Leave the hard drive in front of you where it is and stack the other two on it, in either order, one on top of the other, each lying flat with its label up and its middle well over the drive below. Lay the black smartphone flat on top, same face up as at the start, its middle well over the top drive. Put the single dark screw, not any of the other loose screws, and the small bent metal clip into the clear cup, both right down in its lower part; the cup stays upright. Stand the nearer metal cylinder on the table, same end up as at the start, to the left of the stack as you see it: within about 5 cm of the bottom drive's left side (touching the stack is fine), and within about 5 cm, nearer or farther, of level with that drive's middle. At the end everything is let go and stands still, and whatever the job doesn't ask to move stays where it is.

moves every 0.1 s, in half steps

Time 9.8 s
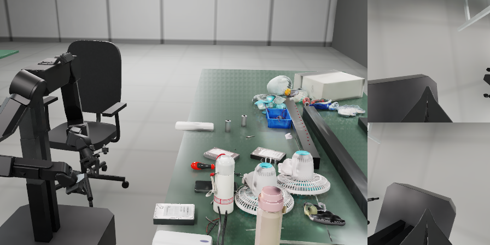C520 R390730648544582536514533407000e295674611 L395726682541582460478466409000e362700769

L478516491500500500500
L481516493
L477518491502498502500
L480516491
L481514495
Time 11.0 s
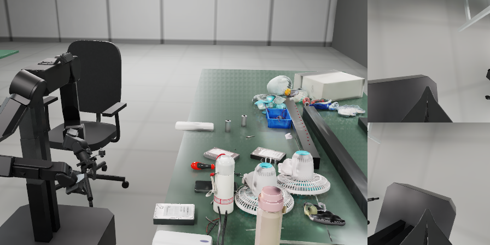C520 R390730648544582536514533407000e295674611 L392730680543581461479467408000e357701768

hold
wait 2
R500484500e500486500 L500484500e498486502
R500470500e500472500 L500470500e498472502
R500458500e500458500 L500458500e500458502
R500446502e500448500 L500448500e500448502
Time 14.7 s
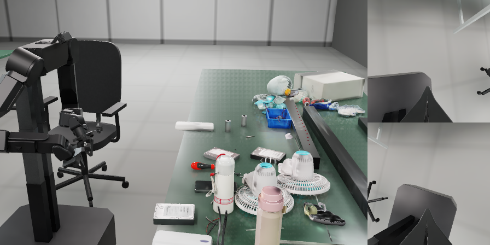C520 R390699648544582536513534407000e294647608 L391698681542583462479468408000e357677765

R502432500e503390522 L510432497e499366518
R500440498e503396522 L506440497e499372518
R502444500e503402524 L510444497e499378518
R500438500e503392522 L508438497e499370518
R502440500e503398522 L508442499e499376518
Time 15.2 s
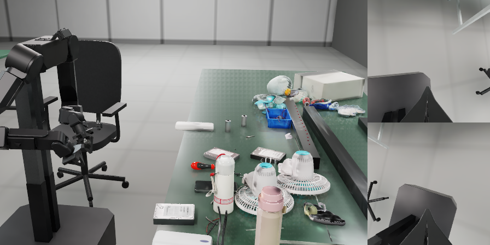C520 R390695648544582536513534407000e294644608 L391694681542582462479467408000e357673765

R500432500e503392522 L510434499e499368518
R502440498e503396522 L508440499e499374518
R500436500e503394522 L510436497e499370518
R500444498e503400522 L508444499e499376518
R502448500e503406522 L508450497e499382518
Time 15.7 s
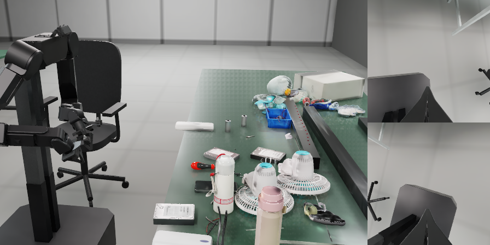C520 R390691648544582536513534407000e294640608 L391690681542582461479467408000e357669765

R500454498e503412522 L506454499e499388518
R502456500e503416522 L506458501e499394518
R499462496e505420520 L507462503e499400518
R502462500e505426520 L505464505e501406518
R502462500e503432520 L505466503e500412516
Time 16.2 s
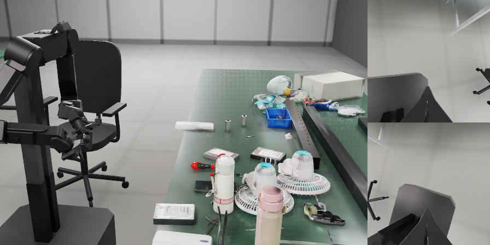C520 R389690647544582535514533407000e294636609 L391689679542582460479466408000e357665765

R502464502e503438520 L507464503e498418514
R500464502e503442518 L505466503e498424512
R500466500e502444514 L505468505e498430512
R502466500e502448512 L505470507e498438512
R502466500e503452510 L503470508e497444510
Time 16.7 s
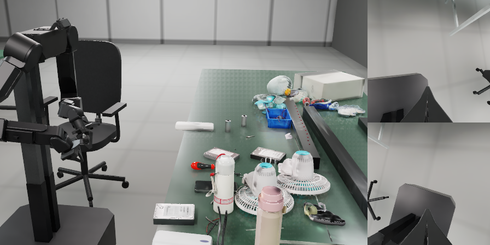C520 R389690647544583535513533407000e294634610 L391688679542581460478466408000e357662766

R504464501e503456506 L501468504e497450508
R502464502e503460504 L498468502e499456504
R500468502e501464504 L498468500e499462504
R500472502e500470502 L498474500e499468504
R500480502e500476502 L498480498e499474504
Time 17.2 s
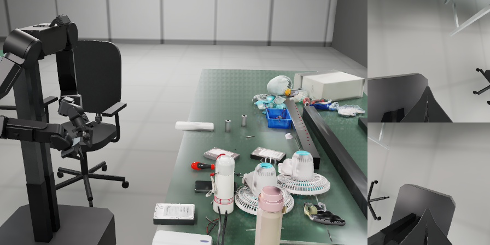C520 R389687647544582535513533407000e294631611 L392686679542581460478466408000e357658766

R500484502e500482502 L498486498e499480504
R500490502 L498492498
R502494502 L498496498
hold
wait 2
B504497500
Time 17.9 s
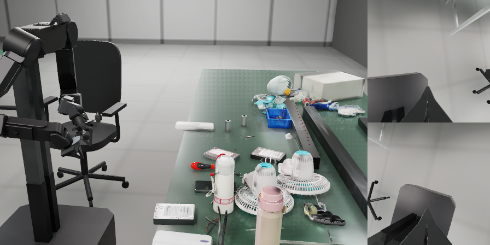C520 R389686647544582535513533407000e294629610 L391684679542582460478467408000e357657766

B507494500
B511491500
B514488500
B515487500
B516486500
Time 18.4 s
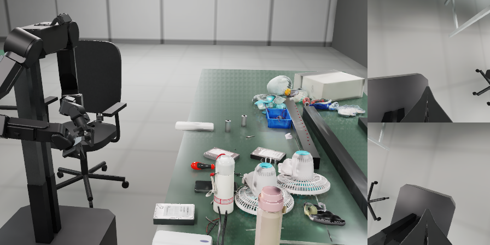C520 R392686644544582535513533407000e297629608 L394684677542581460479467408000e360657764

B516486500
B516486500
B516486500
B516487500
B516487500
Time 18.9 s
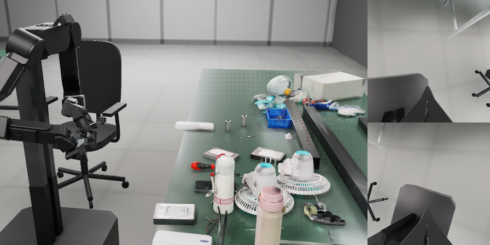C520 R396686639544582535514533407000e301629603 L398685672542581460479467408000e364657759

B515487500
B515487500
B515487500
B516486500
B516486500
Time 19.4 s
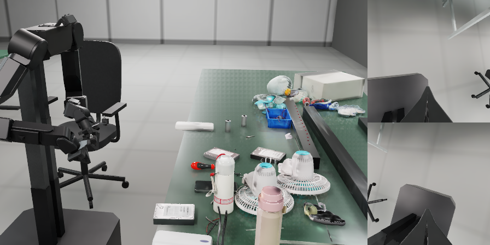C520 R400686635544582535514533407000e305629598 L402685668542581460479467408000e367657755

B516486500
B516486500
B516487500
B516487500
B516487500
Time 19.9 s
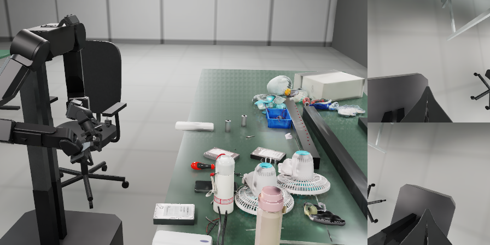C520 R404686631544582535514533407000e308629594 L406685663542581460479467408000e371657750

B516487500
B515486500
B515486500
B515486500
B516487500
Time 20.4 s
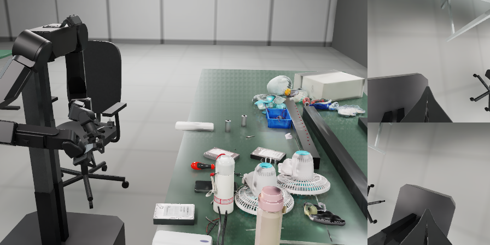C520 R407686626544582535514533407000e312629589 L410685659542581460479467408000e375657746

B516487500
B516487500
B516487500
B516487500
B516486500
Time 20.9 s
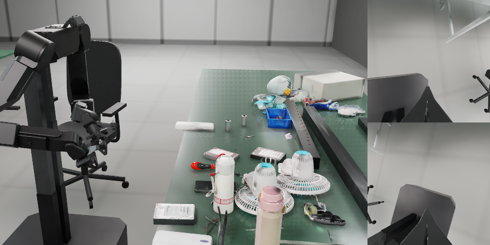C520 R412686621544582535514533407000e316629585 L414685654542581460479467408000e379657741

B516486500
B515486500
B515486500
B515487500
B516487500
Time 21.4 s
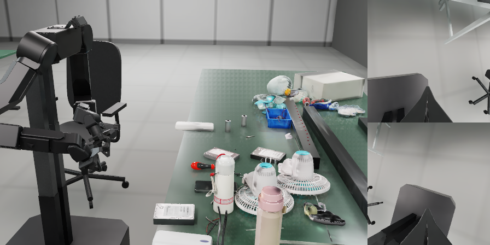C520 R416686616544582535514533407000e320629580 L418685649542581460479467408000e383657736

B516487500
B516487500
B516487500
B516487500
B516486500
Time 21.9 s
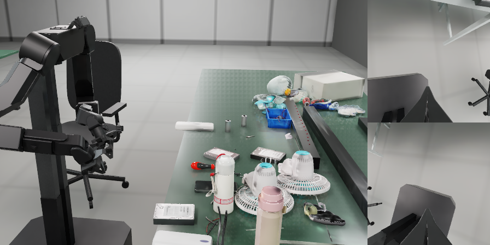C520 R420686612544582535514533407000e325629575 L422685644542581460479467408000e387657731

B515486500
B515486500
B515486500
B516487500
B516487500
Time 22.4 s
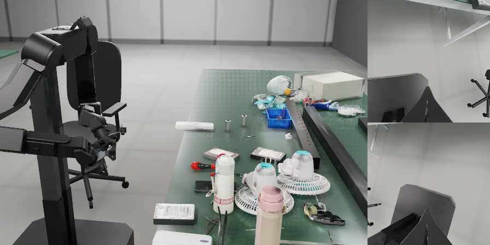C520 R424686607544582535514533407000e328629571 L426685640542581460479467408000e391657727

B516487500
B516487500
B516487500
B516487500
B516486500
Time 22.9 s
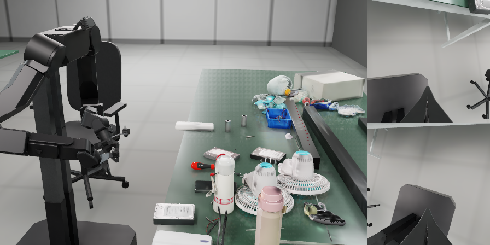C520 R427686603544582535514533407000e332629566 L429685636542581460479467408000e395657723

B516486500
B515486500
B515486500
B515487500
B516487500
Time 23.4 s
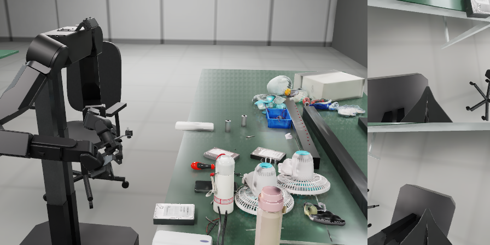C520 R432686598544582535514533407000e336629561 L434685630542581460479467408000e399657718

B516487500
B516487500
B516487500
B516486500
B516486500
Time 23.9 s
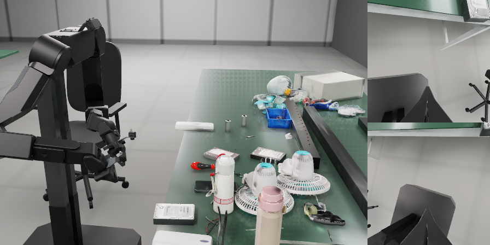C520 R436686593544582535514533407000e340629557 L438685626542581460479467408000e403657713

B516486500
B515487500
B515487500
B515487500
B516487500
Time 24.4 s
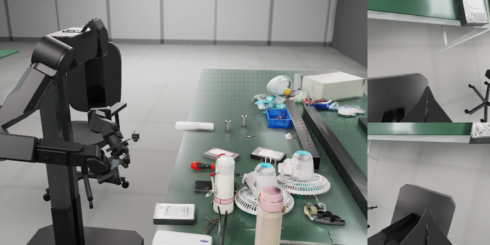C520 R439686589544582535514533407000e344629552 L442685621542581460479467408000e407657708

B516486500
B516486500
B516486500
B516487500
B516487500
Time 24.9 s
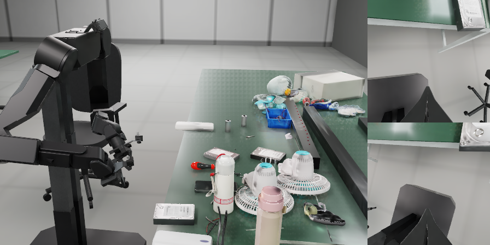C520 R443686584544582535514533407000e348629547 L446685617542581460479467408000e411657704

B516487500
B515487500
B515486500
B515486500
B516486500
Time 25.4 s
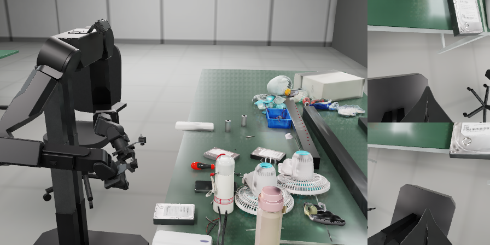C520 R447686579544582535514533407000e352629543 L449685612542581460479467408000e415657699

B516487500
B516487500
B516487500
B516487500
B516486500
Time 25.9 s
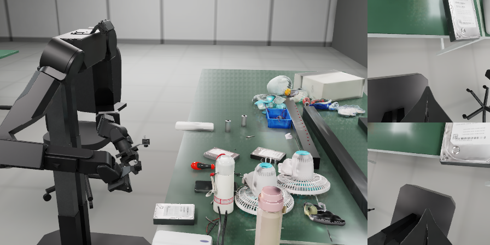C520 R451686575544582535514533407000e356629538 L453685608542581460479467408000e419657695

B516486500
B515486500
B515486500
B515487500
B516487500
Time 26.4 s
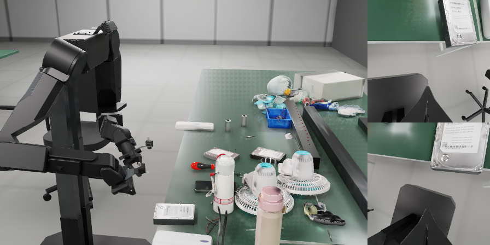C520 R455686570544582535514533407000e360629534 L457685603542581460479467408000e423657690

B516487500
B516487500
B516487500
B516487500
B516486500
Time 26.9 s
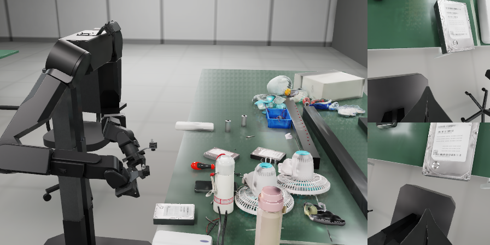C520 R459686566544582535514533407000e364629529 L461685598542581460479467408000e427657685

B516486500
B515486500
B515487500
B515487500
B516487500
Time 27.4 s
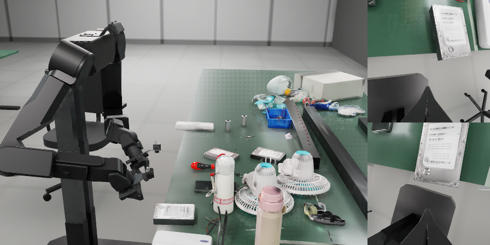C520 R463686561544582535514533407000e368629524 L465685594542581460479467408000e431657681

B516487500
B516486500
B516486500
B516486500
B516487500
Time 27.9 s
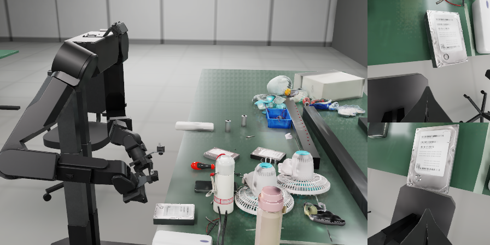C520 R467686556544582535514533407000e372629520 L469685589542581460479467408000e435657676

B516487500
B515487500
B515487500
B515487500
B516487500
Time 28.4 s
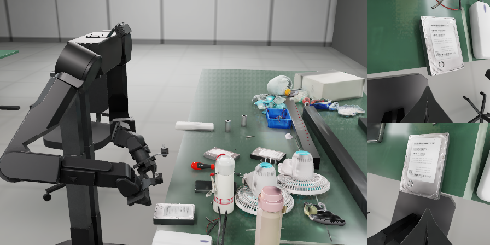C520 R471686552544582535514533407000e375629516 L473685585542581460479467408000e438657672

B512490500
B508493500
B505496500
hold
hold
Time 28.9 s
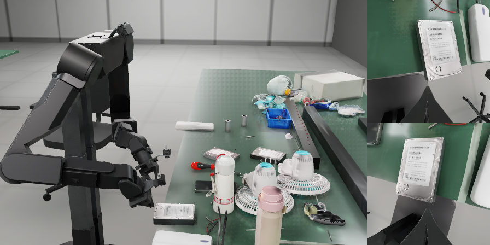C520 R473686550544582535514533407000e379630513 L475685582542581460479467408000e441657669

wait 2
R520510499 L522510497
R542520496 L542522494
R563532491 L564534497
R570538492 L576538497
R544532496 L554526498
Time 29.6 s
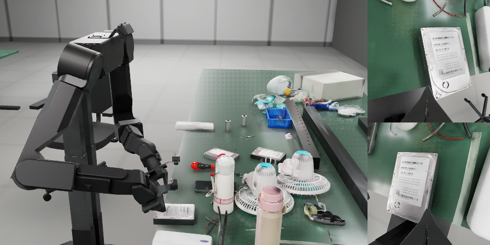C520 R485690548546582536515533407000e388634513 L485692582542582460478467408000e444656669

R540534496 L548528495
R544540498 L546532485
R536536499 L542526494
R520534499 L526526496
R504540501 L509532491
